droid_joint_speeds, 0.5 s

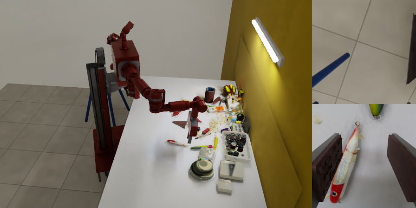R joints 0 12 -3 -79 92 92 16, 353 -648 73, -9 2 -100, -25 -97 1, 38. L joints -52 -18 166 -121 44 55 -114, 103 479 -217, 18 0 -98, 0 -100 0, 94. Torso joints 550. Base. Head -24 39. Camera -165 -1891 1259, 19 80 -56, 97 -23 0

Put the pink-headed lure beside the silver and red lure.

[-0.11, 0.21, 0.06, 0.45, -0.03, -0.02, -0.49, 0.62, 0.00, 0.00, 0.00, 0.00, 0.00, 0.00, 0.00, 0.00, 0.000, 0.000, 0.000, 0.002, 0.00, 0.00]
